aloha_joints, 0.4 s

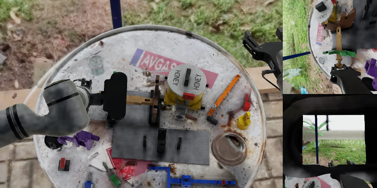R joints 24 122 -66 -122 -158 -68 170, 525 -222 254, 96 16 -25, 17 -99 2, 66. L joints -53 -83 125 99 141 84 -155, 466 192 59, 54 7 -84, -84 9 -54, 35. Camera 12 29 846, 51 2 -86, 4 -100 0
[-0.918, -1.447, 2.178, 1.725, 2.454, 1.460, -2.709, 0.54, 0.426, 2.131, -1.146, -2.133, -2.752, -1.189, 2.970, 1.00]

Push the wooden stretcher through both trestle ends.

[-0.937, -1.461, 2.186, 1.718, 2.459, 1.471, -2.712, 0.00, 0.426, 2.131, -1.146, -2.133, -2.752, -1.189, 2.970, 1.00]
